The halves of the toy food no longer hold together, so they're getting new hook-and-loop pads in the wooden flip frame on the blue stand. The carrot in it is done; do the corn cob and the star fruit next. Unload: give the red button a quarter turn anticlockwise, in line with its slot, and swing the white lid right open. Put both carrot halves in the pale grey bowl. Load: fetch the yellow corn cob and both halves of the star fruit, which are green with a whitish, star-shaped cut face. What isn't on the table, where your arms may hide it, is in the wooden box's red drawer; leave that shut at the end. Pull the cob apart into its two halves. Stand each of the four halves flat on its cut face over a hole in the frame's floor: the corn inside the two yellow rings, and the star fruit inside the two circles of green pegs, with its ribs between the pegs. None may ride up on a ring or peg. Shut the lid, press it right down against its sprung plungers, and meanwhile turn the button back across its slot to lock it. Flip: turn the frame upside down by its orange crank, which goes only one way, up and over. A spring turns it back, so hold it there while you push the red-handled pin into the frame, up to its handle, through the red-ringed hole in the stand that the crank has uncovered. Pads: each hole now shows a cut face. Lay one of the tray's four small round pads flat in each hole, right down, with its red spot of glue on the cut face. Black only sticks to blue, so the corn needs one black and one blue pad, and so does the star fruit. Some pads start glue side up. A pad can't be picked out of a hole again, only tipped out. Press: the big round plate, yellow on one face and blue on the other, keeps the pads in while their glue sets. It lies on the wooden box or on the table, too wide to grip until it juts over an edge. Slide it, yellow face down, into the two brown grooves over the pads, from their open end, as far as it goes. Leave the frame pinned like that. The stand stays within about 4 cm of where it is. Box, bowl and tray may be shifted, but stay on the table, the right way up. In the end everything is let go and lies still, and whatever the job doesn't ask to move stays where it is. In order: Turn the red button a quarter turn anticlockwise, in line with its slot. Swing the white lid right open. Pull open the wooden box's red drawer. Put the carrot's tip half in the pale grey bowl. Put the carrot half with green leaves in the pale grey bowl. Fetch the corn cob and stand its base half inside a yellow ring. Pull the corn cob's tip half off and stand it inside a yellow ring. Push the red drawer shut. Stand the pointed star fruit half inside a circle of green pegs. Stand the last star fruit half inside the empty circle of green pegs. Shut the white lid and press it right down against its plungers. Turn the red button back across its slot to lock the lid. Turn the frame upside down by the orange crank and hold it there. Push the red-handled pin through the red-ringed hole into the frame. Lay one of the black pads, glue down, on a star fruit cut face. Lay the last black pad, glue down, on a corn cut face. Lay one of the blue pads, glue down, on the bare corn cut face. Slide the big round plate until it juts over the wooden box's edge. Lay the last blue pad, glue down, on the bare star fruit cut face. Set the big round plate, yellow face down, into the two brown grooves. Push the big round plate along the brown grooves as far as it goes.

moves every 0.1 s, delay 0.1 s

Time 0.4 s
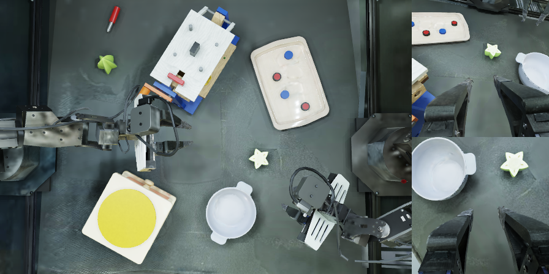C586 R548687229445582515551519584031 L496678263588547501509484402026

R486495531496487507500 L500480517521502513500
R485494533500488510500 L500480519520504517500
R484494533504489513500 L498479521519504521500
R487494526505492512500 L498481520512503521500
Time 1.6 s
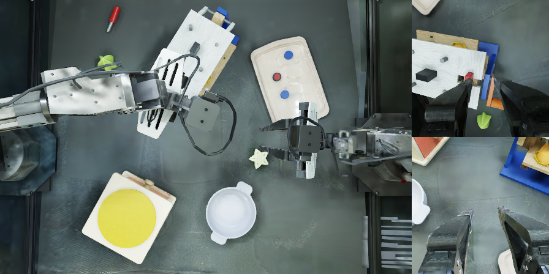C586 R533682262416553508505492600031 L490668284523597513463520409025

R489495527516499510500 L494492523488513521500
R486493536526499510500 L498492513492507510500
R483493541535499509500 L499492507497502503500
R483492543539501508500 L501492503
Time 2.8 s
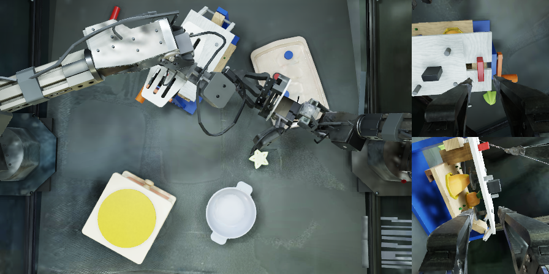C586 R517678296412505547505402520031 L489667291499600499448499415025

R499493511506504502500 L499497501
R501494506502502502500 L499498501
R502493505501502502500
R501493505501502503500
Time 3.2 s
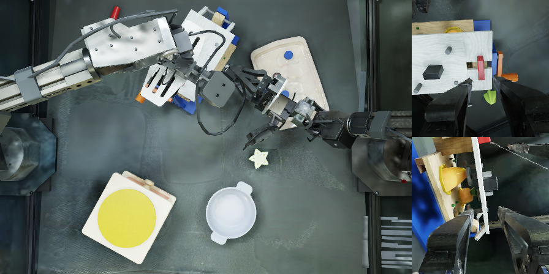C586 R516677298414501550505401511031 L488666291500600500448500415025

R501493504501502502500
R501494504
R501496503
R501497502
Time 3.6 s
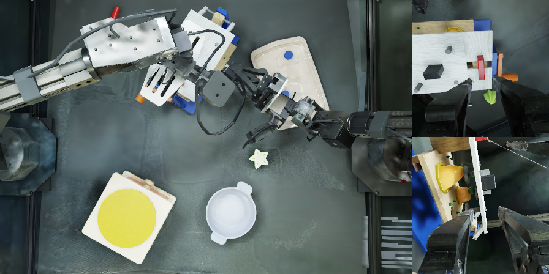C586 R517677299414500552506401511031 L488666292500600500448500415025

R500496500
R500498500
R500498500
R499499499
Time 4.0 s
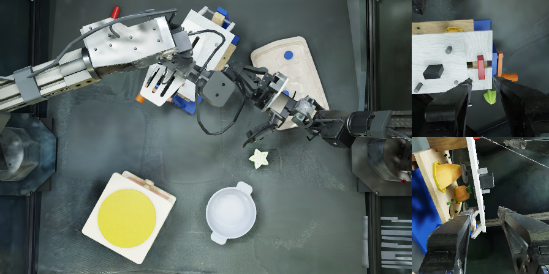C586 R517676300415500552507401510031 L488666292500600500448500415025

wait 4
L500510500
L500519501
L499524501
L499525500
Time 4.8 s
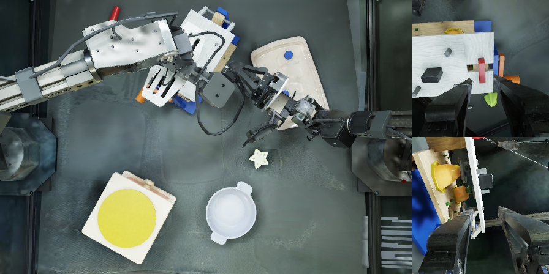C586 R517676300415499552507401510031 L489669292501600500448500415025

L499521500
L499518500
L500512500
L500508500
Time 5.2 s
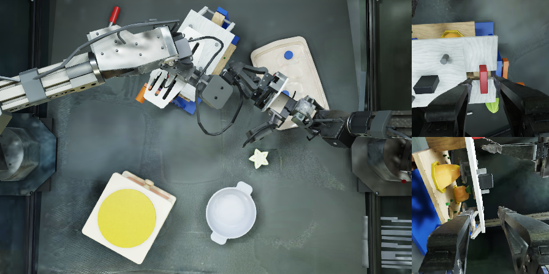C586 R517676300415499552507401510031 L488675292501600500448500415025

L499506500
L499506500
L499506500
L499505499
L499505500500500501475
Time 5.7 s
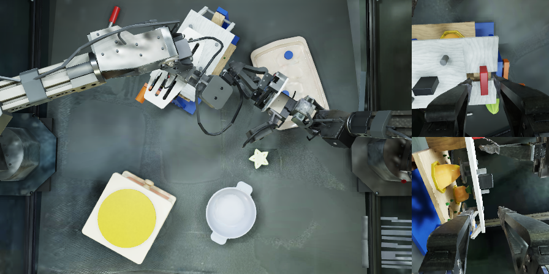C586 R517676300415499552507401510031 L488676292501600500448500414025

L500503500500500501475
L501502500500500500488
L500502500500500500491
L500502500500500501491
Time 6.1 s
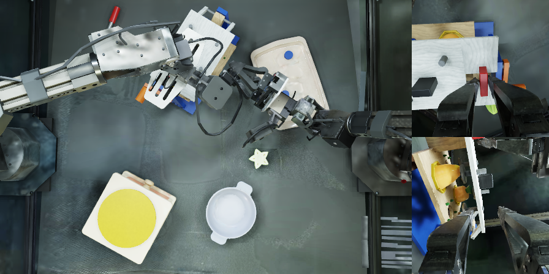C586 R517676300415499552507401510031 L488676292501600500448500414010

L500502500500500501491
L500501500500492500491
L500502500500484501491
L500501500500473500491
L501502500500466500491
L501502500499461501491
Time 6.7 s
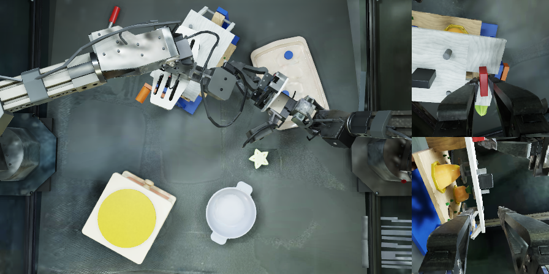C586 R517676300415499552507401510031 L488676292501600500470500405010

L500502499499458501491
L501501499499457500491
L501501499500457500491
L500502499499457501491
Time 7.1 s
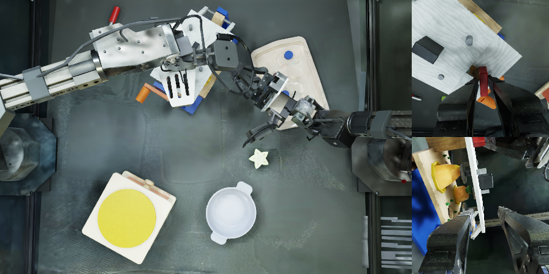C586 R517676300415499552507401510031 L488676292501600500524500403010

L501502499499457501491
L501501499499459500491
L501501499500461500491
L501502498500468500491
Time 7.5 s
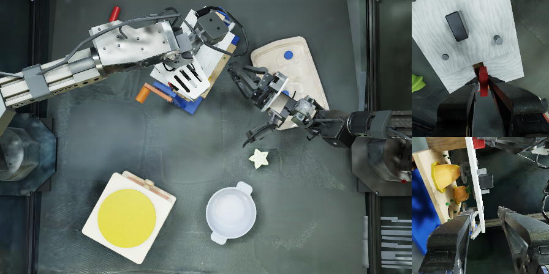C586 R517676300415499552507401510031 L489676292501600500571500430010

L501501498500475500491
L501501498500486500491
L501501498500495500491
L501501498499496500491
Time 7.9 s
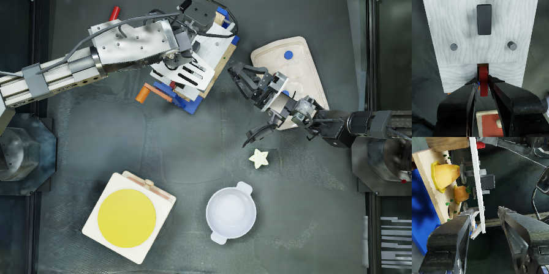C586 R517676300415499552507401510031 L489676292500600500587500450010

L500501499500497500491
L501501498
L500501499500497500491
L501501498500498500516
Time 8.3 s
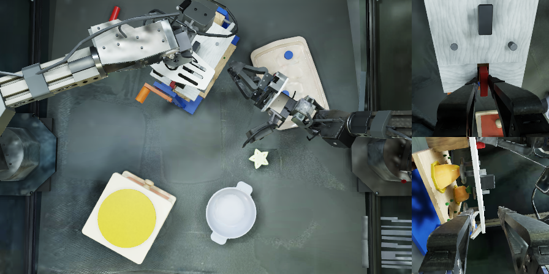C586 R517676300415499552507401510031 L489676292500600500587500451010

L500501499500499500515
L500501499500501500512
hold
L499498499
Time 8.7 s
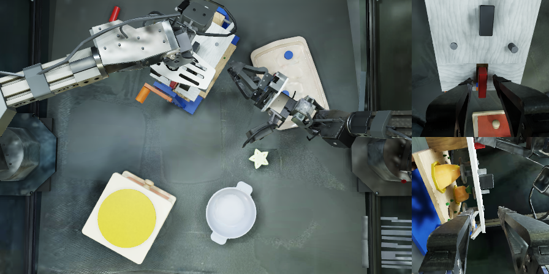C586 R517676300415499552507401510031 L489677292500600499589499454024

L500498499
hold
L500484499500503500515
L500470498500504500515
L500465490498517499508
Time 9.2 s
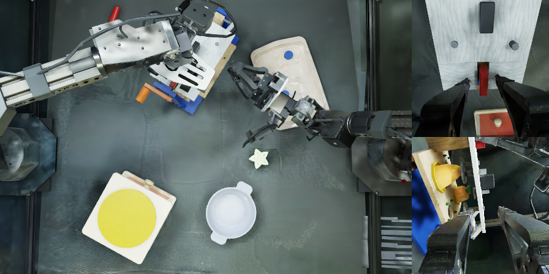C586 R517676300415499552507401510031 L488675291499600499588501452035

L498467483496529498500
L497471476494538497500
L496475472494540497500
L495481469493541496500
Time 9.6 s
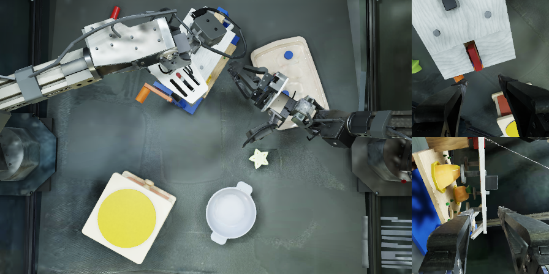C586 R517676300415499552507401510031 L486668286496600494563498423039

L494485469493541496500
L492492467492541496500
L491497466492541496500
L490501467492541495500
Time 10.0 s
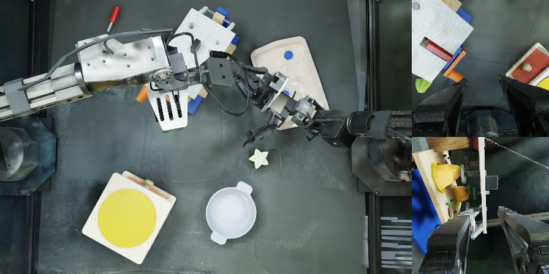C586 R517676300415499552507401510031 L483665275495599488514489402039

L491503467491541495500
L492507468491541494500
L492510468490540494500
L492512469490540493500
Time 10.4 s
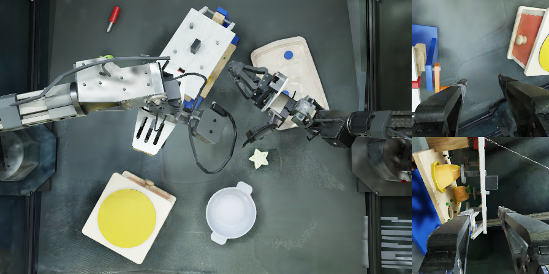C586 R517676300415499552507401510031 L480667265492598481461479410039

L492513470490540493500
L492516471489540492500
L492518471489540492500
L493519472488539491500
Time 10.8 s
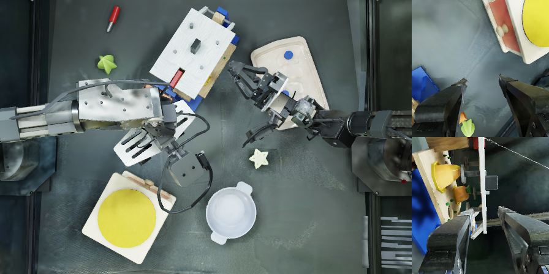C586 R517676300415499552507401510031 L477673256488596475420476446039

L493520473488539491500
L493522474488539490500
L493523475487539490500
L494524477487537491500
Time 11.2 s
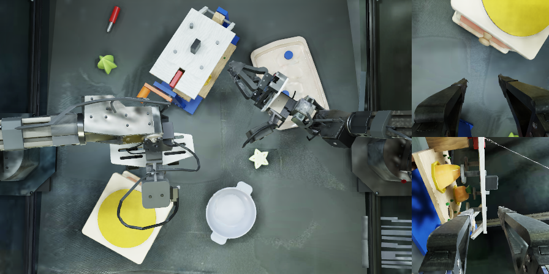C586 R517676300415499552507401510031 L475681248485594470401483497039

L494526479487535492500
L495524482489529493500
L496521485491523495500
L497513490494512498500
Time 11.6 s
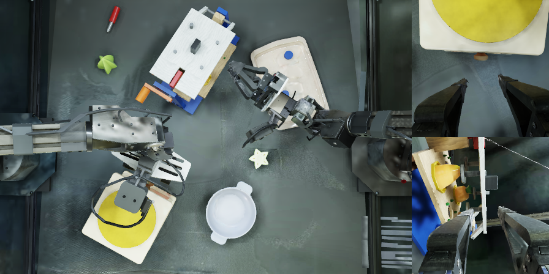C586 R517676300415499552507401510031 L473689242482592465409497540039

L497507493496504500500
L498503496
L499502496
L499502496
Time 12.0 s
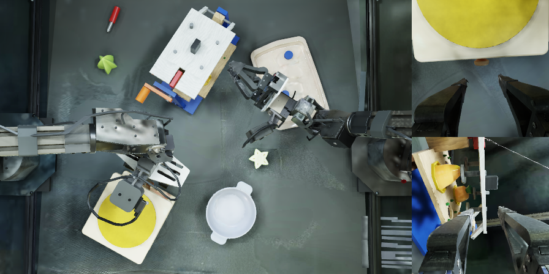C586 R517676300415499552507401510031 L473691241481591464412500547039

L499502497
L498502498
L499501498
hold
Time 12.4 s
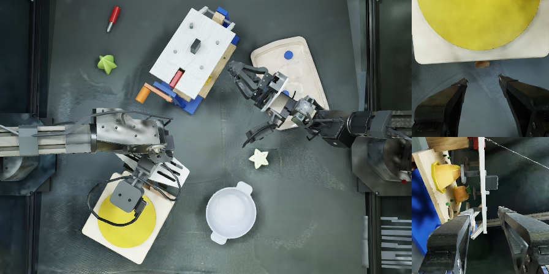C586 R517676300415499552507401510031 L473691240481591463412501547039

hold
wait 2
R491500503501500500500 L497508496
R482500507503500499500 L495516491
R480501509503499499500 L493520489
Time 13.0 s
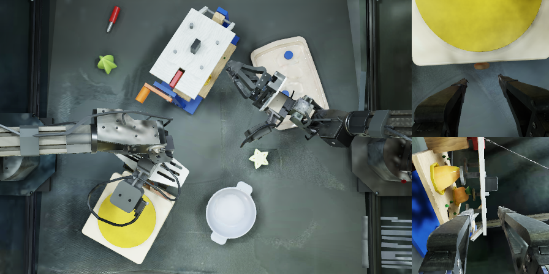C586 R515676300415499552507401510031 L472693239480590462411500547039

R481500510 L493521487
R485501511 L495518490
R486500511 L496516493
R492500508 L499509496
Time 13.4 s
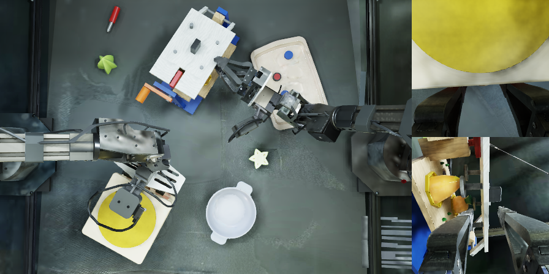C586 R508676303414498551507401508031 L470700235480590462412500547039

R497499505 L500504498
R499499503
R500499503
R501500503
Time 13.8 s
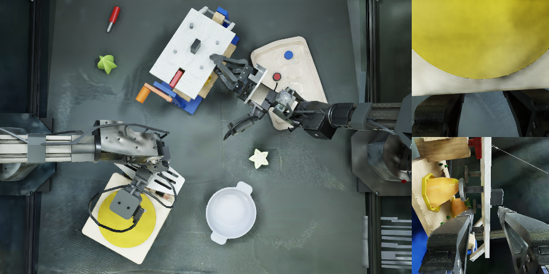C586 R506676304414499551506401508031 L470701235480590462412500547039

R501500502
R500500501500501500476 L500500500500501501479
R500499501500501500476 L499501500500501501479
R500499500500500500488 L500499499500500500488
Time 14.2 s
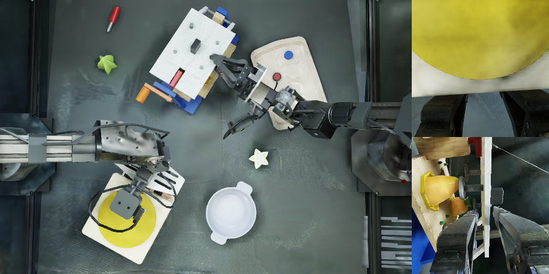C586 R507676304414499551506400508012 L469702235480590462412500547025

hold
hold
hold
R501493502493500504506 L506499509
R503486505485500509500 L510499518
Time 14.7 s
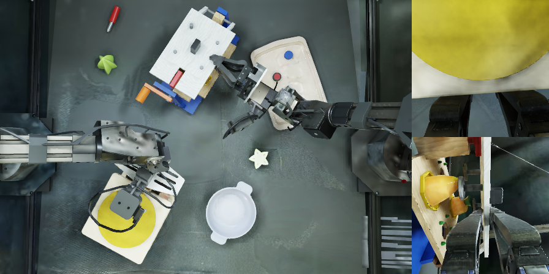C586 R507676305414499551507401508006 L469702235479590462412500547020

R506479509479500513500 L515499526
R508475511476500515500 L519499532
R509476514476500515500 L519500534
R511478515476500515500 L519500533
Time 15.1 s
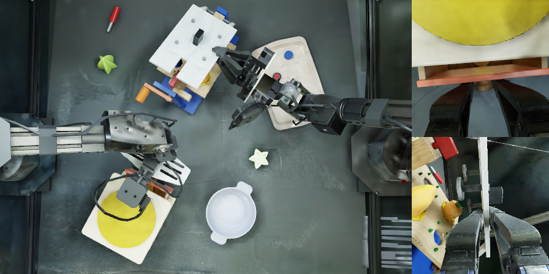C586 R508669307414499552521408533007 L473702241478590462412499548020

R512480517476500515500 L520499533
R513482518475500515500 L519499532
R513484519476500515500 L519499532
R514487521476500514500 L518499532
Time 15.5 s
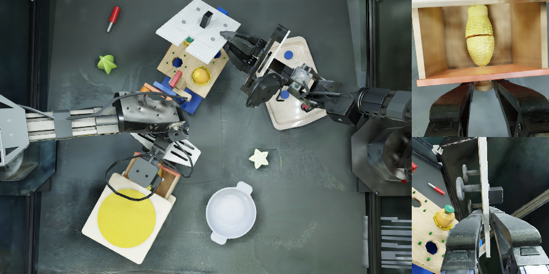C586 R512663313414499552537428559007 L478702251478590462412499548020

R514489523476500514500 L513499522
R514491523476501514500 L508499513
R515495524476501514500 L505499507
R515498524476500514500 L504499506
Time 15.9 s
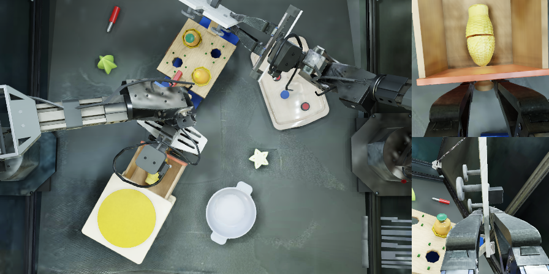C586 R516659320414499552547458577007 L481702256478590462412499548020

R515501524476500514500 L504498506
R514504523476500514500 L503499506
R512506521478500513500 L503499505
R511506520480500512500 L503498504
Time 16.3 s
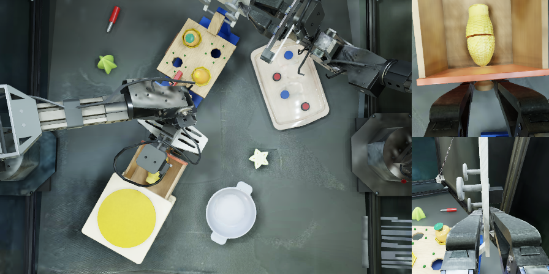C586 R522658329415499552552494585007 L481702256479590462412499547020

R506506512488499507500 L501499503
R502504505495499502500 L500499502
R499502500
R498501499
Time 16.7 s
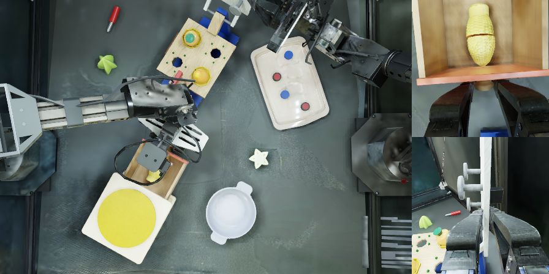C586 R524660333415499553552510585006 L482702257479590462412500547020

R498501500
R498501500
R498502499
R499501499
hold
R499502499
R500502500
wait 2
R500502500500500500521 L500499500500500500518
R499501499500500500521 L500499499500500500518
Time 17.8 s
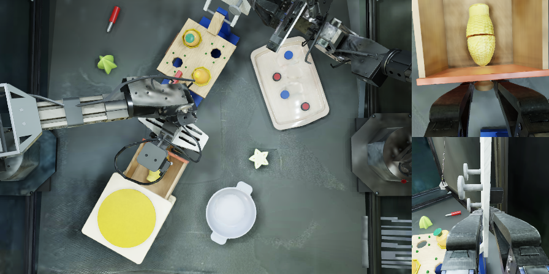C586 R524660333415500552552510585010 L482702257480590462412500547023

R500499500500500500512 L500499499500501500511
R501497500 L500500498
R501497501 L500500498
R501497501 L500500498
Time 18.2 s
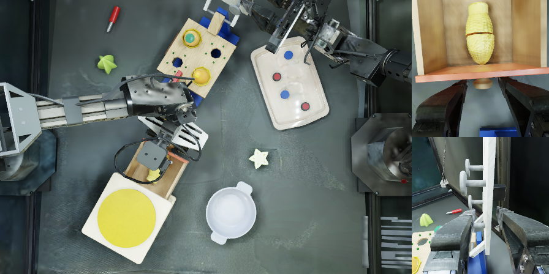C586 R524661333414500552552510585026 L482702258480590462412500547037

R501496500 L500500498
R512497494 L502488500
R523497487 L504476504
R521503471497500493526 L504465506502500500500
R515508460493500485526 L505459507503499499500
R501513457491498481514 L502456503507498497500
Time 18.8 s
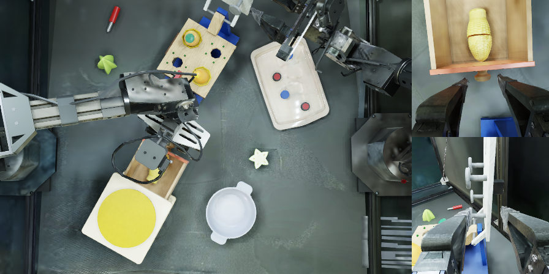C586 R529660327415505552553509585044 L483693259479591463413500548037

R490515459490496481500 L498455498510498495500
R486518465490497481500 L491471483511499494500
R485515468491497481500 L486488470510499494500
R475517462488496474500 L481506463508500496500
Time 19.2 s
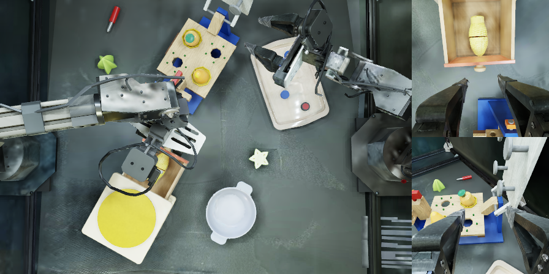C586 R527665313417531547551507585052 L482680257486595474411500546037

R467520457485495467500 L479513463507500497500
R461524459484496464500 L479517468506499498500
R459526466484497463500 L481517471505499499500
R464522481486500469500 L487513482503499500500
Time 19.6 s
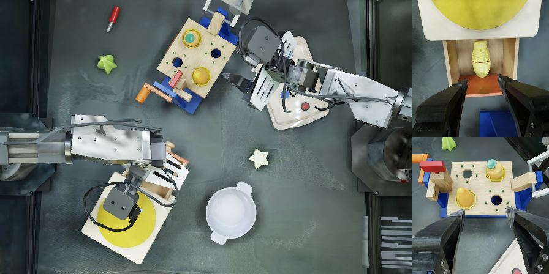C586 R515672299435567535549503587052 L475682244492598482411501546037

R469519491489502475500 L493510492
R481510498494502485500 L497507500
R492505500498500493500 L497507501
R495499499 L497506501
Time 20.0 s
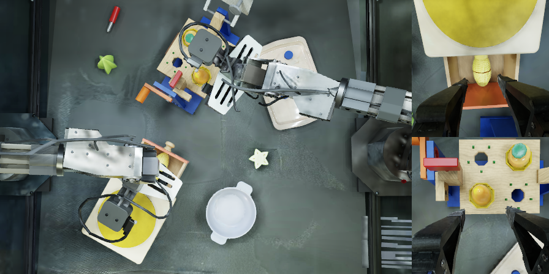C586 R507679296456586526551500586052 L473683241493598483411501546037

R497499499 L498506501
R497498499 L498505500
R498499500 L499504500
L499504500
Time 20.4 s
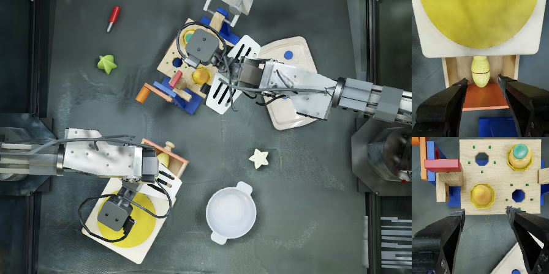C586 R506679296457586526551499586052 L473684241492598483411501546037

L500502500
hold
L499502500
hold
